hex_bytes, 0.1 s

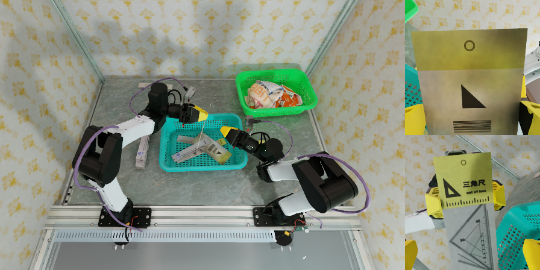R 85 643 391, -85 -19 50, 14 82 56, 93. L 10 618 438, 99 5 -14, -6 -75 -66, 74. Camera 855, 0 87 50, 100 0 0

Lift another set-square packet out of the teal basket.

80080080080080080000881B7FC80D7ED8097C344E
